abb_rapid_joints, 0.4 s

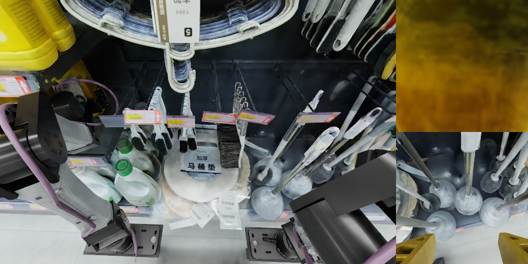R joints -72 65 58 -61 -33 -53, 158 -430 479, 61 -13 -78, -22 -98 -1, 55. L joints 29 98 39 57 3 0, 421 449 484, 90 43 -4, 44 -90 0, 94. Camera -58 6 862, 63 3 -77, 3 -100 -1
T_ROB_R: MoveAbsJ [-72.2,65.2,57.6,-60.5,-33.1,-53.2], vmax, fine, tool0;
T_ROB_R: g_MoveTo 55.1;
T_ROB_L: MoveAbsJ [28.6,98.2,39.4,56.9,2.6,0.0], vmax, fine, tool0;
T_ROB_L: g_MoveTo 94.4;

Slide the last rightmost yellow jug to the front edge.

T_ROB_R: g_MoveTo 55.6;
T_ROB_L: MoveAbsJ [28.7,98.2,39.4,57.0,2.4,0.0], vmax, fine, tool0;
T_ROB_L: g_MoveTo 48.6;
